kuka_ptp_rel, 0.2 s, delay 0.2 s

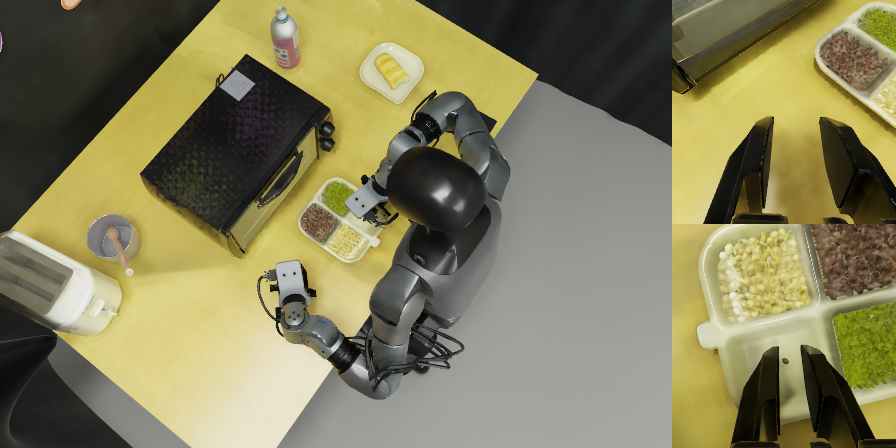R joints -63 -47 58 -37 72 68 -8, 174 -14 44, 9 46 -88, 98 -20 -1, 14. L joints 11 39 24 -35 -16 40 -55, 219 184 70, 59 -57 -58, -69 -72 1, 30. Camera -13 325 1232, 18 -23 -96, -79 -62 0

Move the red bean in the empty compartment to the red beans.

R: PTP_REL {A1 1.05, A2 -0.31, A3 1.15, A4 0.35, A5 -2.43, A6 -1.39, A7 0.95}
R: GRIP(12.8)
L: GRIP(30.4)
